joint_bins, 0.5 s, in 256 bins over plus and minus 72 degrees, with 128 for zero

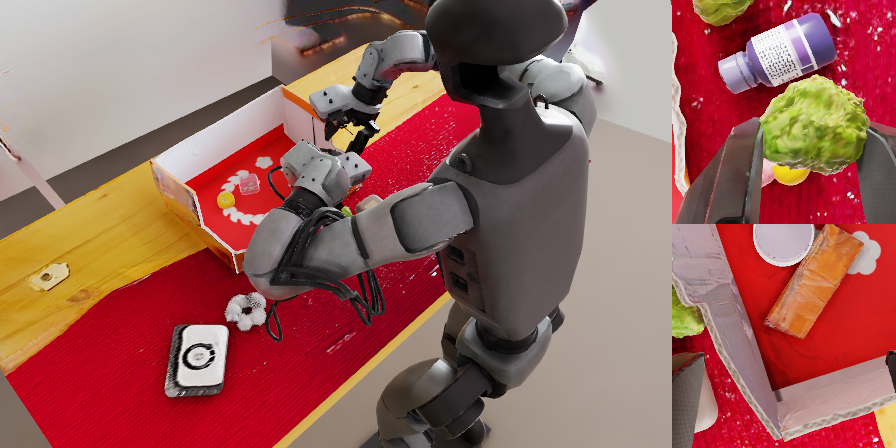R joints -85 -34 51 0 36 73 43, 306 4 109, 13 43 -89, 96 -26 1, 64. L joints -55 62 -46 -42 1 72 -77, 207 108 77, -1 -26 -96, -100 4 0, 30. Camera -285 519 860, 48 -41 -77, -66 -75 0

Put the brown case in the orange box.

186 98 113 85 131 100 108 201 127 129 126 128 125 127 130 0
